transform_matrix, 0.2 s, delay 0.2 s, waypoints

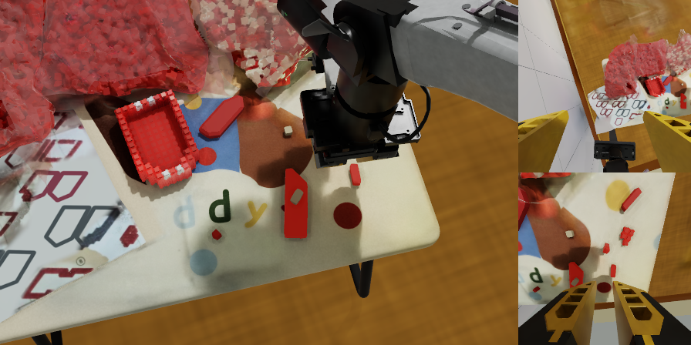R 297 -96 53, 1 1 -100, 15 -99 -1, 20. L 273 359 315, 48 2 -87, 2 -100 -1, 94. Camera -2 4 703, 39 -1 -92, -1 -100 1
right matrix: 0.989 0.148 0.006 0.297 0.148 -0.989 0.012 -0.096 0.007 -0.011 -1.000 0.053; gripper: 0.020
left matrix: 0.875 0.024 0.484 0.273 0.015 -1.000 0.024 0.359 0.484 -0.014 -0.875 0.315; gripper: 0.094

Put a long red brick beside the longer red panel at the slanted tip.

right matrix: 0.988 0.156 0.018 0.297 0.156 -0.988 0.001 -0.101 0.018 0.002 -1.000 0.042
left matrix: 0.875 0.024 0.484 0.273 0.015 -1.000 0.024 0.359 0.485 -0.014 -0.875 0.315
